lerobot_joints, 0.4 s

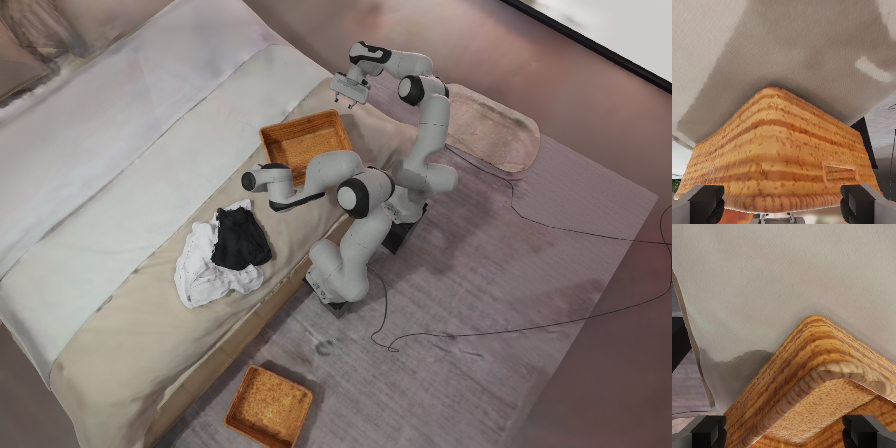R joints -96 -36 -92 -139 -83 114 -5, -472 -93 648, -10 53 -84, -99 -10 5, 65. L joints 123 56 36 -82 17 90 91, -574 429 595, 17 -86 -48, 98 22 -4, 65. Camera 184 -469 2010, -24 26 -94, 74 67 0
{"right_j1.pos": -96.4, "right_j2.pos": -35.8, "right_j3.pos": -92.0, "right_j4.pos": -139.0, "right_j5.pos": -83.3, "right_j6.pos": 114.2, "right_j7.pos": -4.9, "right_grip.pos": 83, "left_j1.pos": 123.2, "left_j2.pos": 55.5, "left_j3.pos": 35.8, "left_j4.pos": -81.6, "left_j5.pos": 17.4, "left_j6.pos": 90.3, "left_j7.pos": 91.0, "left_grip.pos": 84}

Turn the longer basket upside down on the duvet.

{"right_j1.pos": -62.9, "right_j2.pos": -34.8, "right_j3.pos": -113.1, "right_j4.pos": -131.7, "right_j5.pos": -92.2, "right_j6.pos": 99.2, "right_j7.pos": -0.9, "right_grip.pos": 85, "left_j1.pos": 123.2, "left_j2.pos": 55.5, "left_j3.pos": 35.8, "left_j4.pos": -81.6, "left_j5.pos": 17.4, "left_j6.pos": 90.3, "left_j7.pos": 91.0, "left_grip.pos": 85}
